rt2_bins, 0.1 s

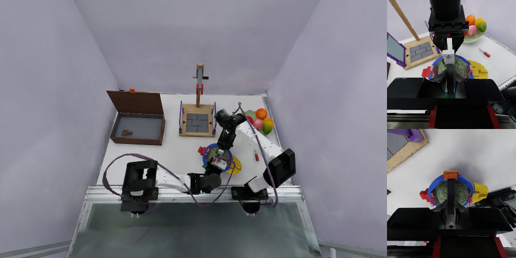R 223 -154 155, 12 -4 -99, -45 -89 -2, 18. L 153 -119 162, 88 -45 -14, -46 -89 -7, 18. Camera -132 25 973, 50 -2 -87, -1 -100 2

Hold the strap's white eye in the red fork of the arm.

0 128 128 128 128 128 128 255 128 128 128 128 128 128 255
